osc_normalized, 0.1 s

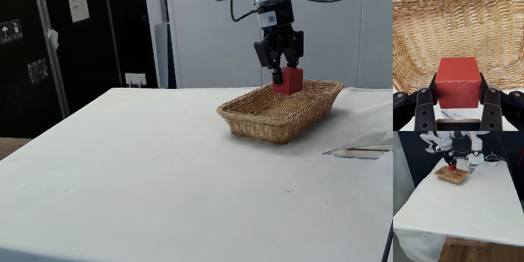R 326 -197 117, -17 12 -98, -57 -82 -1, 50. Camera 228 756 392, 30 -88 -38, -95 -29 -9

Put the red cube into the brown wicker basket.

[0.002, 0.000, -0.064, 0.000, 0.000, 0.000, 0.78]
